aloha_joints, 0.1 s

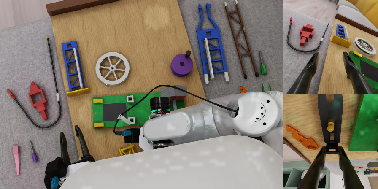R joints -76 -14 113 5 70 -5 78, 197 -72 46, -5 -34 -94, 99 -14 0, 19. L joints 10 4 -7 10 -28 4 -20, 248 174 53, 97 9 -22, 17 -91 37, 38. Camera 163 17 781, 19 -4 -98, -20 -98 0
[0.181, 0.075, -0.122, 0.166, -0.493, 0.065, -0.345, 1.00, -1.321, -0.251, 1.965, 0.092, 1.226, -0.088, 1.361, 0.50]

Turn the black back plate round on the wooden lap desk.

[0.181, 0.075, -0.122, 0.166, -0.493, 0.065, -0.345, 1.00, -1.369, -0.221, 2.050, 0.105, 1.294, -0.102, 1.292, 0.00]
